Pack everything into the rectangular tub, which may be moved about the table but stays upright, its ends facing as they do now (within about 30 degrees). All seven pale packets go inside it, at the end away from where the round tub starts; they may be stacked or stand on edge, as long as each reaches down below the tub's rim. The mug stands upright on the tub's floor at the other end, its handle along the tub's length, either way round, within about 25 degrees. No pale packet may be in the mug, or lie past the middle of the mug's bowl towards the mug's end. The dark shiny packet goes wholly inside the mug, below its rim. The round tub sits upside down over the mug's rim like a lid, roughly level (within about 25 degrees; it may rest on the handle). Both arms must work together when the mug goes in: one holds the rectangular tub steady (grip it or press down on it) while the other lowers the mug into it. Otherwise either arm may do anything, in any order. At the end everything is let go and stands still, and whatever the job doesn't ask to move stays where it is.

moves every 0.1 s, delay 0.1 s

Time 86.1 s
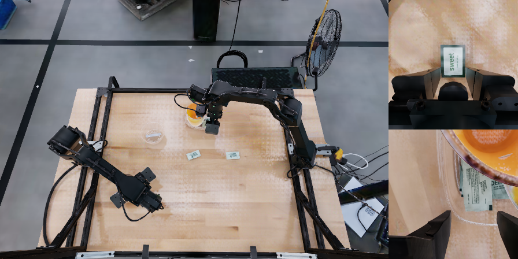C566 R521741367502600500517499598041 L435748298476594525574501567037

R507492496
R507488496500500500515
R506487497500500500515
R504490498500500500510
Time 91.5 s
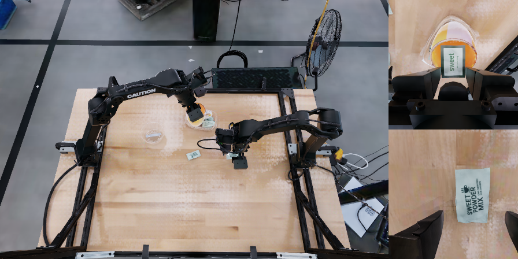C566 R545750333502600501499499600055 L500722374532594512462502592037

R500508500 L502513502
R501506500 L503512501
R500504499 L503513501
R500504499 L504515501
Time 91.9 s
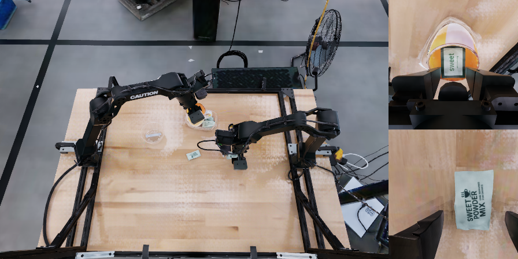C566 R545753333502600501497499600055 L501727375531594511462502592037

R500503500 L502512502
R500504500 L502511501
R500505500 L503512501
R500504499500499500472 L502509500500500500514
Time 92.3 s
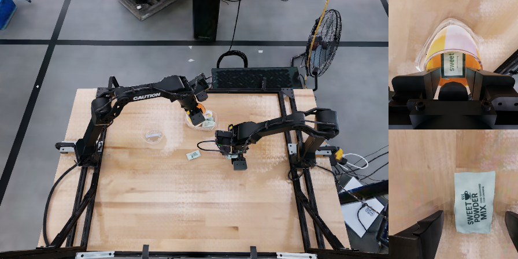C566 R545754333502600501497499600055 L503732375531594511462502592037

R500501499500499500472 L500504501500500500507
R501501500500500499482 L500500500
R501501500500500499494
R501501500500500500495
